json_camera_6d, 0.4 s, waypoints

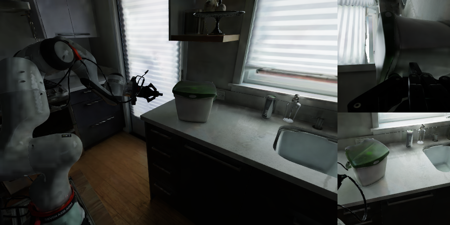R -51 -116 1062, 99 13 10, -16 89 42, 0. Camera 548, -1 -90 -44
{"arm": {"position": [-0.051, -0.116, 1.062], "rotation": [0.034, 0.432, -0.901, -0.162, 0.892, 0.421], "gripper": 0.000}}

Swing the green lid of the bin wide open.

{"arm": {"position": [-0.011, -0.116, 1.065], "rotation": [0.007, 0.432, -0.902, -0.161, 0.891, 0.425], "gripper": 0.000}}
